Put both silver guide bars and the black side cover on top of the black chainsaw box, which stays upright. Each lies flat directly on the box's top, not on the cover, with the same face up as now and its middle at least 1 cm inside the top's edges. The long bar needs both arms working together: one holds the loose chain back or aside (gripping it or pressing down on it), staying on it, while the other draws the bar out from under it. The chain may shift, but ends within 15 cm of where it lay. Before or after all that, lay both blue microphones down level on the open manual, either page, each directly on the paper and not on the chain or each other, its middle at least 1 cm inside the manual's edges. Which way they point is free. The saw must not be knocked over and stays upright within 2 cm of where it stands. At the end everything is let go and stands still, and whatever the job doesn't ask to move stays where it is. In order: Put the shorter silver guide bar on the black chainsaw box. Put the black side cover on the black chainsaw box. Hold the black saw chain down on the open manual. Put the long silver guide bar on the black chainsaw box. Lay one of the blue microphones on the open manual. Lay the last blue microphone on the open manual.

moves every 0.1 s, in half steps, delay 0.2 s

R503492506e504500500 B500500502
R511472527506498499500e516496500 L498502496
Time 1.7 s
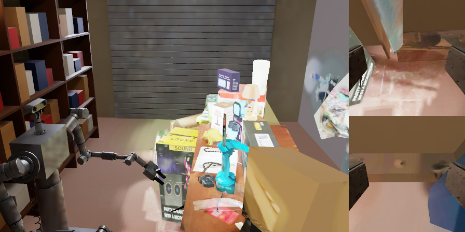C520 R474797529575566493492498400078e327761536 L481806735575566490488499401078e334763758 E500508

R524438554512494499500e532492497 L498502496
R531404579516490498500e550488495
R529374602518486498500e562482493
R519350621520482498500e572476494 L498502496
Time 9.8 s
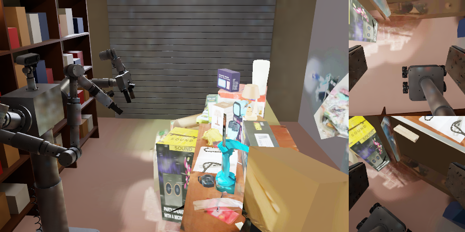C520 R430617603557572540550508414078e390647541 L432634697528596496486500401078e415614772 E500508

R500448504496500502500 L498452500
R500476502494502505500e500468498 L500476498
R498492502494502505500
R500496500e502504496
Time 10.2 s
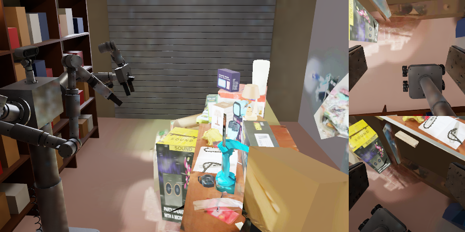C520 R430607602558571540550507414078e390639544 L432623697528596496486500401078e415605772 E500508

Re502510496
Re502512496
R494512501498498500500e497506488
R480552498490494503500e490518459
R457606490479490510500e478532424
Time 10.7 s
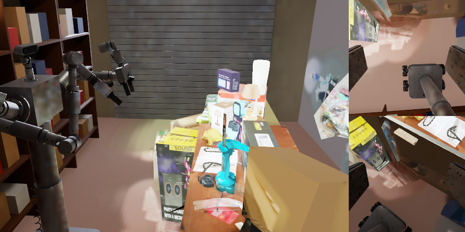C520 R429607603557573538550507414078e390637542 L432623697528596496486500401078e414603773 E500508

R429656477472488519500e465538397
R402688462467486530500e452538380
R378700446466484538500e442532379
R367684435468486541500e439526390
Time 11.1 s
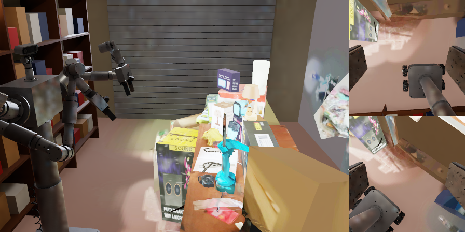C520 R418632600545584530556499417078e384643527 L432623697528596496486500401078e414603773 E500508

R377646436476492539500e447516413
R419586456485496526500e464506445
R468532481493498511500e486500479
R494506497
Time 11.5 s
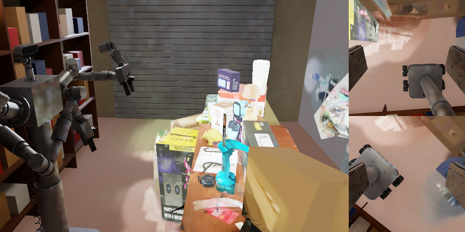C520 R392667588518597514563499423078e374648507 L432623697528596496486500401078e414603773 E500508

R500500500
hold
hold
E560671
E560671
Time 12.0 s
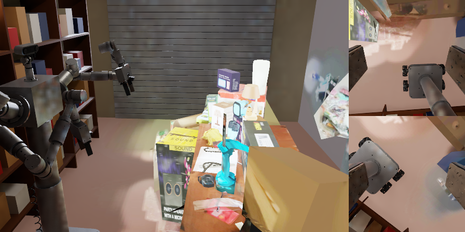C520 R390669587516598512564499423078e372648505 L432623697528596496486500401078e415603773 E501512

E524628
E502557
E501513
hold
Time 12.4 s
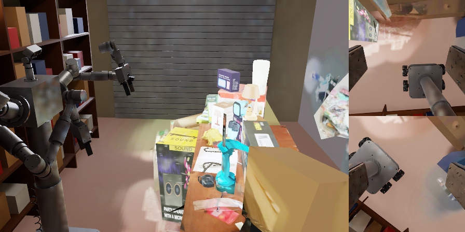C520 R390669587516598512564499423078e372648505 L432623697528596496486500401078e415603773 E512540

hold
B504498500
B509497499
B514495499
B517494500
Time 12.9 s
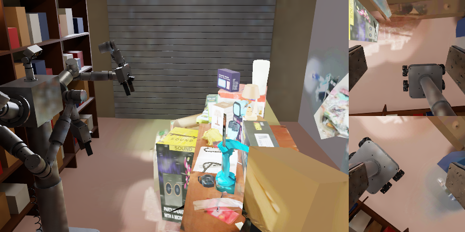C520 R390669587516598512564499423078e373648505 L433623697528596496486500401078e415603773 E512542

B518493500
B517493499
B517493499
B517493500
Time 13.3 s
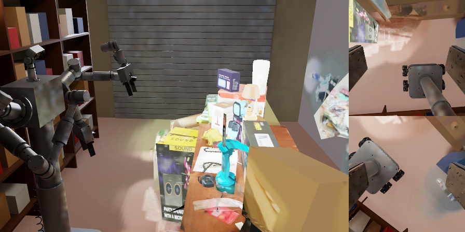C520 R394669585516598512564499423078e376648503 L437623695528596496486500401078e419603771 E512542

B517494500
B518494500
B518494499
B518493499
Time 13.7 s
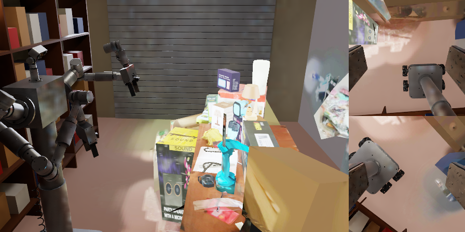C520 R398669583516598512564499423078e381648501 L441623693528596496486500401078e423603769 E512542

B517493500
B517493500
B517493499
B517493499
